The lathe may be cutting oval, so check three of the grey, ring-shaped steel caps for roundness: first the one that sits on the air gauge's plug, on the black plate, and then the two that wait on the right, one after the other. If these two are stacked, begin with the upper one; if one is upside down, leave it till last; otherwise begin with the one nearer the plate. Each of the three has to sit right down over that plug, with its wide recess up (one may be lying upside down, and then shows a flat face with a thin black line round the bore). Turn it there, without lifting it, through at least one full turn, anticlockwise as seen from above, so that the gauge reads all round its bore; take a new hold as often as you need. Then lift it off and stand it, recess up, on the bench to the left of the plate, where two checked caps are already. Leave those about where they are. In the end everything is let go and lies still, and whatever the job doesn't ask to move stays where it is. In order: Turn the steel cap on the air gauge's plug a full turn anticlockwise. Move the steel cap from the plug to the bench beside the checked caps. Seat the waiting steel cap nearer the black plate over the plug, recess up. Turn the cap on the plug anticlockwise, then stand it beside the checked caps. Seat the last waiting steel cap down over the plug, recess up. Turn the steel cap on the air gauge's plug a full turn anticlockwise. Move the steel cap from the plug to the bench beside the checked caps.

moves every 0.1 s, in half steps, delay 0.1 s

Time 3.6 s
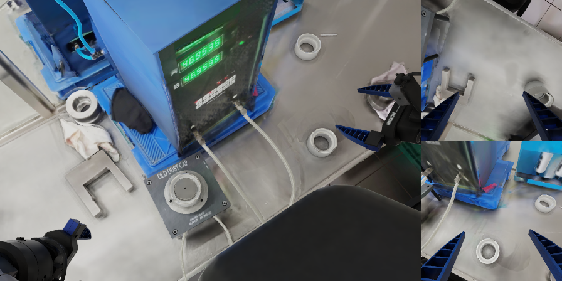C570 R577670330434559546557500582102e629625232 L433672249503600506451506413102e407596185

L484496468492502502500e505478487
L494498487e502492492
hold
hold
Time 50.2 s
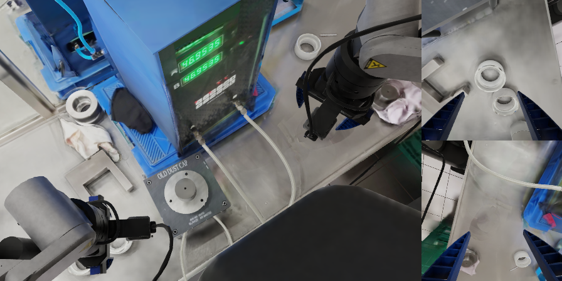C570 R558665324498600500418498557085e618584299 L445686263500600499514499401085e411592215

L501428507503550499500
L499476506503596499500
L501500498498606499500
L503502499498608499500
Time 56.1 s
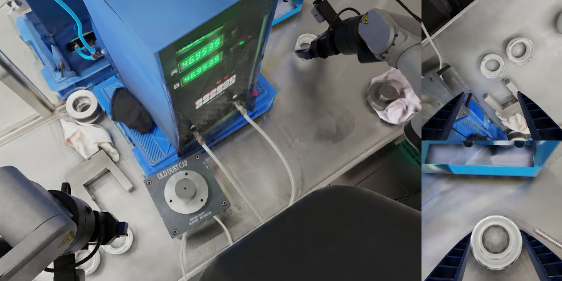C570 R571712400465582546580500560071e599628307 L444677264500600500400500496085e411586212

R499502497500498500486
R501502498498498499486
R501502498497500501486
R516472477
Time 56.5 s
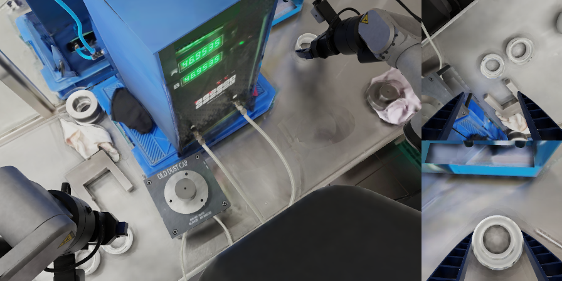C570 R571712400465582546579500561070e601627306 L444677264500600500400500496085e411586212

R533440454
R535420446
R519418442
R499418437
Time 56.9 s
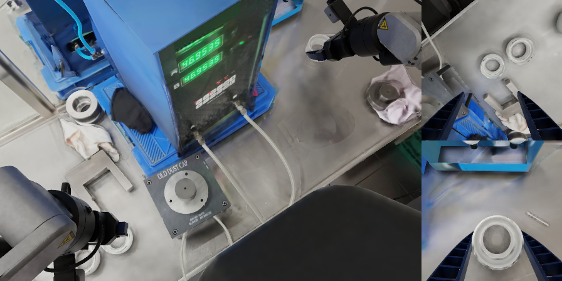C570 R576701391465582545580501560069e615618300 L444677264500600500400500496085e411586212

R492416440
R494448467
R499484490
R501496503
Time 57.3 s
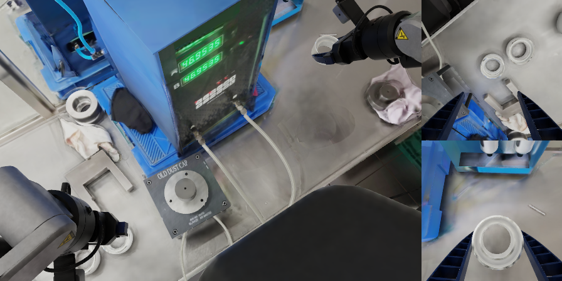C570 R575689380465583544580501561070e624603294 L444677264500600500400500496085e411586212

R498492508
R498492508
R498492508
R499494506
R499494506
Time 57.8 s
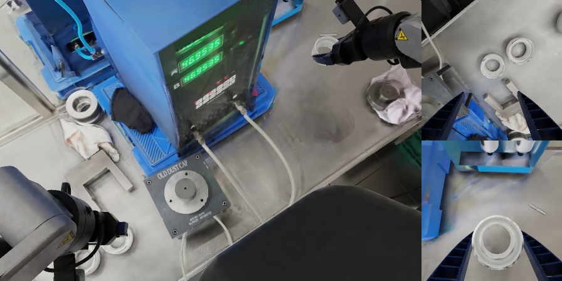C570 R575689381465582545579501561070e624603294 L444677264500600500400500496085e411586212

R500496504
hold
hold
hold
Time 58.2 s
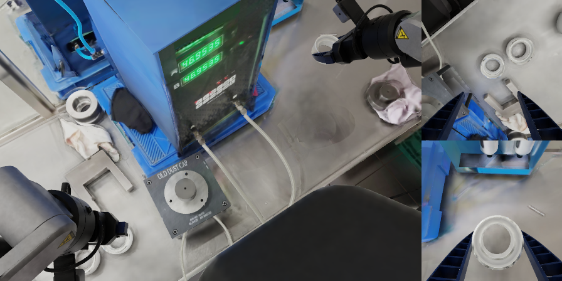C570 R575688381465582545579501561070e624603294 L444677264500600500400500496085e411586212

R490500490499498502490e501500498
R461496464492492507490e503506495
R423490424481484512490e506514490
R398478392475476516490e510520483
R392460365474468517490e513524477
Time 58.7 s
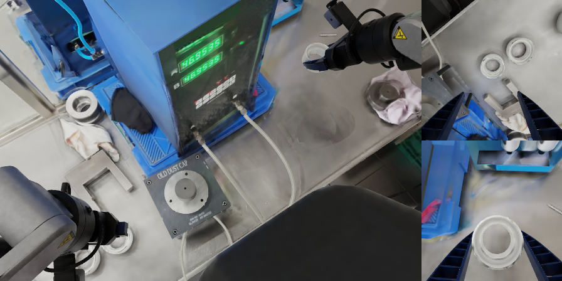C570 R562686368455584531572513568070e625605292 L444677264500600500400500496085e411586212

R403442351477460517490e517526470
R425432345481458512490e517526466
R452430349484458507490e518522464
R476436360488460505490e516518463
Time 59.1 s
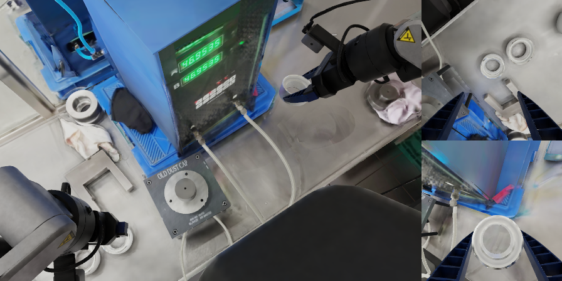C570 R547675341443582507551529581069e628609287 L444677264500600500400500496085e411586212

R497448383495466502490e514516467
R509464411497474498490e512512470
R510480446499484497490e507506483
R504494477501494498490e502504492
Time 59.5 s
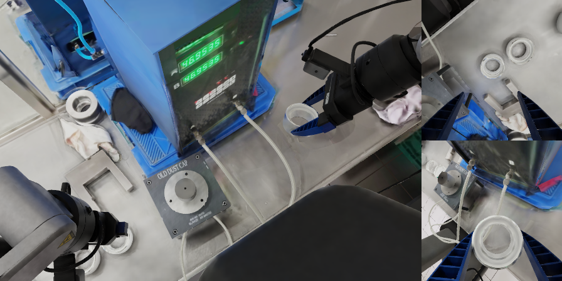C570 R547664319444582490532532589070e630612281 L444677264500600500400500496085e411586212

R500500491
R501502494
R501502494
R501502494
R500502496
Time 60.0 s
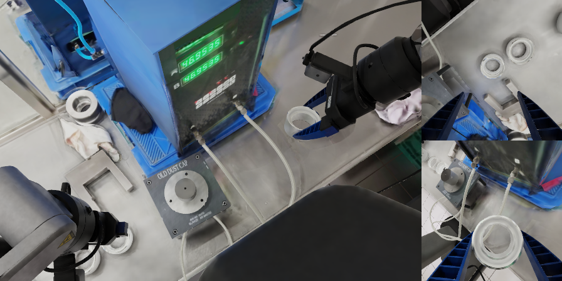C570 R547664318444582490531532590070e631612280 L444677264500600500400500496085e411586212

hold
hold
R497504498499498502490e498504503
R486506497498496503490e493512508
R468510496502492505490e487522515
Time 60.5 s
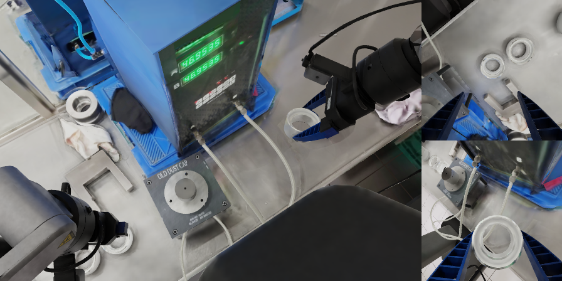C570 R546665317444582489530532590070e630613281 L444677264500600500400500496085e411586212

R450514495502488508490e479530525
R431516488503482511490e470538533
R417516485505478512490e460542542
R403514477506474515490e452542549
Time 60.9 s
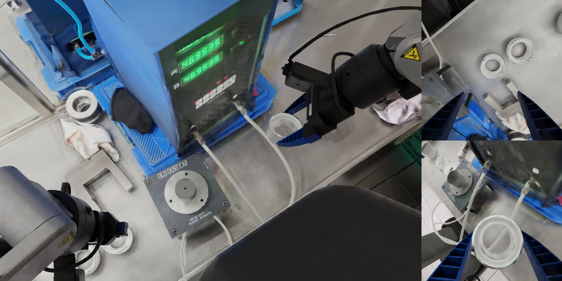C570 R533669315441579484517532593070e624620287 L444677264500600500400500496085e411586212

R393512469508468514490e442540554
R388510462509464512490e431536560
R387506452512462511490e423528562
R390504447516458509490e419518562
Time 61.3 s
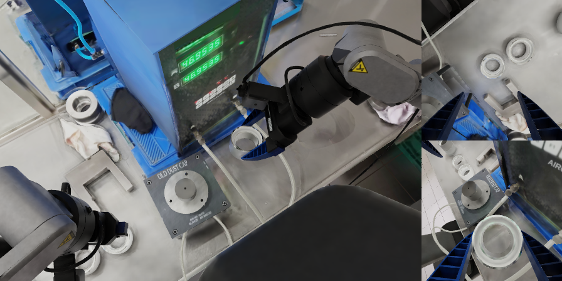C570 R512672307439575475492526596070e611627298 L444677264500600500400500496085e411586212

R398504440518456508490e415508560
R409504442519458506490e417500554
R424504443521460503490e418492548
R436504447522462501490e423484543
